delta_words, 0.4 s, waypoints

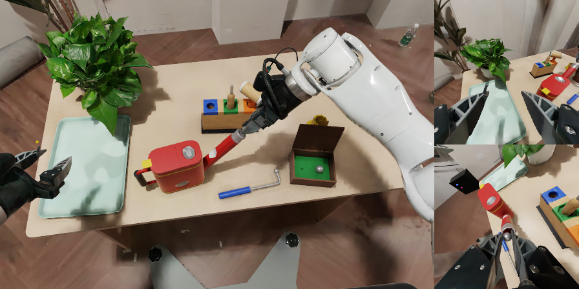R 81 615 385, -62 76 -19, 25 42 87, 13. L -348 550 269, 25 50 83, 96 0 -28, 59. Camera 817, 0 88 48, 100 0 0

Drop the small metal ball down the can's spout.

R left 7 down 9 near 3 close 13 L right 0 tipaway 0 open 1
